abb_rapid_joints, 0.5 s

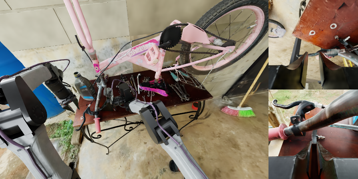R joints 39 166 125 30 -71 -12, 389 286 16, -35 93 -6, 94 35 2, 11. L joints 30 121 103 -71 0 -21, 330 409 89, 0 1 -100, 78 -63 0, 24. Camera 54 -2 558, 68 14 -72, 13 -99 -7
T_ROB_R: MoveAbsJ [38.9,165.6,124.7,29.7,-71.4,-11.5], vmax, fine, tool0;
T_ROB_R: g_MoveTo 10.8;
T_ROB_L: MoveAbsJ [30.2,120.9,102.5,-71.4,0.0,-20.9], vmax, fine, tool0;
T_ROB_L: g_MoveTo 24.1;

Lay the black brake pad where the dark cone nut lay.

T_ROB_R: MoveAbsJ [40.3,165.2,124.1,31.0,-69.1,-10.8], vmax, fine, tool0;
T_ROB_R: g_MoveTo 0.0;
T_ROB_L: g_MoveTo 25.1;
